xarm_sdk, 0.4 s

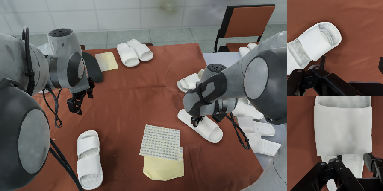R 487 -284 38, -1 0 -100, -66 75 0, 42. L 504 215 194, 0 0 -100, 91 -41 0, 87. Camera -40 21 860, 66 -5 -75, -8 -100 0
right.set_servo_cartesian([487.4, -283.8, 38.1, 179.8, -0.2, -138.4])
right.set_gripper_position(407)
left.set_servo_cartesian([503.6, 215.2, 194.3, -179.9, 0.1, 66.0])
left.set_gripper_position(845)

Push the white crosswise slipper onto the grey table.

right.set_servo_cartesian([437.4, -322.6, 38.8, 179.8, -0.1, -129.0])
right.set_gripper_position(408)
left.set_servo_cartesian([503.7, 215.4, 194.3, -179.9, 0.1, 66.1])
left.set_gripper_position(850)
